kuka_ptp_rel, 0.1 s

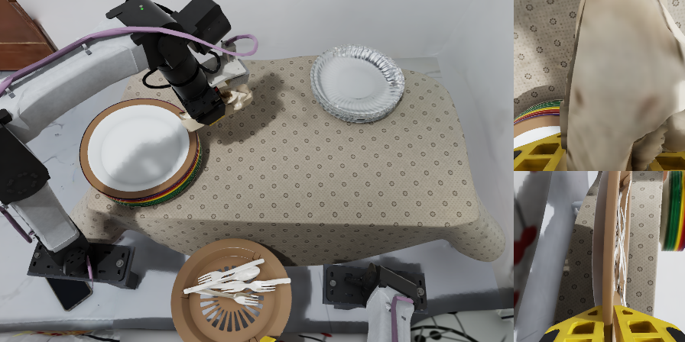R joints 155 136 58 -59 60 54, -124 -96 -31, 70 63 -34, 29 19 94, 6. L joints -40 103 99 -73 4 13, 286 55 190, 14 -20 -97, -80 -60 1, 31. Camera -113 -76 784, 42 4 -91, 9 -100 0

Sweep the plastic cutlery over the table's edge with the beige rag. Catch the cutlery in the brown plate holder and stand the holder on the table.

R: PTP_REL {A1 0.39, A2 -1.71, A3 0.19, A4 -2.68, A5 -0.17, A6 0.22}
R: GRIP(0.0)
L: PTP_REL {A1 0.91, A2 0.65, A3 0.09, A4 0.72, A5 -0.36, A6 -2.08}
L: GRIP(0.0)
